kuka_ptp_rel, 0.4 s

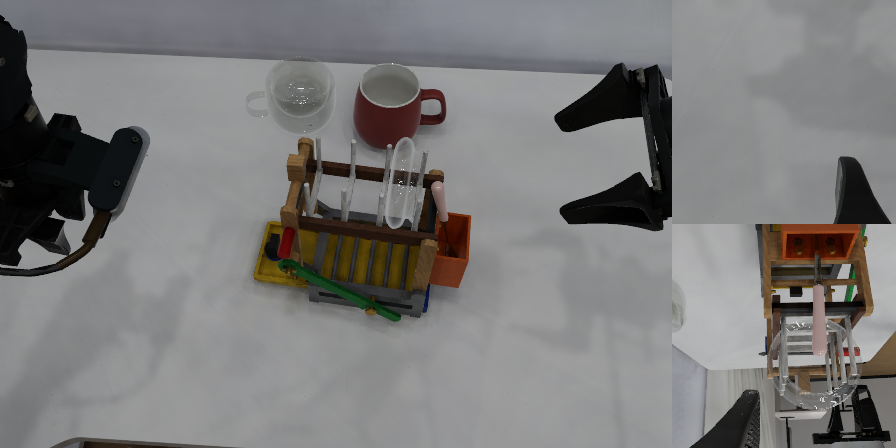R joints -13 114 -68 55 69 55, 361 -208 251, 7 77 -64, -99 11 3, 99. L joints -10 104 -59 6 48 79, 310 254 188, 0 5 -100, -100 9 0, 29. Camera 8 -16 694, 54 3 -84, 5 -100 0

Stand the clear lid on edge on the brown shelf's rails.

R: PTP_REL {A1 -0.09, A2 0.01, A3 -0.19, A4 -0.06, A5 0.09, A6 0.01}
R: GRIP(99.7)
L: GRIP(29.9)
